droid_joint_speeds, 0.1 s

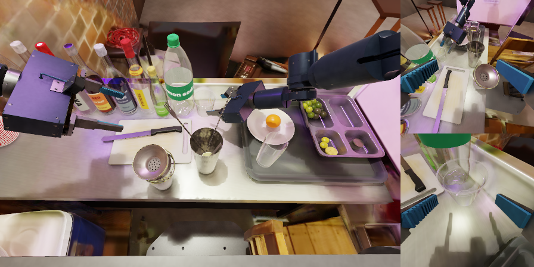R joints 9 102 90 60 -81 -34 51, 627 -56 77, 46 64 -61, 82 -58 0, 92. L joints -79 84 114 -135 -57 -66 -36, 423 188 297, 14 -80 -59, -98 -19 2, 92. Torso joints 557. Base. Head 0 57. Camera 153 3 618, 54 1 -84, -1 -100 -1

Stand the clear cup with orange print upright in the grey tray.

[-0.16, 0.07, 0.00, -0.22, -0.05, 0.07, 0.10, 0.00, 0.00, 0.00, 0.00, 0.00, 0.00, 0.00, 0.00, 0.00, 0.000, 0.000, 0.000, 0.00, 0.00, 0.00]
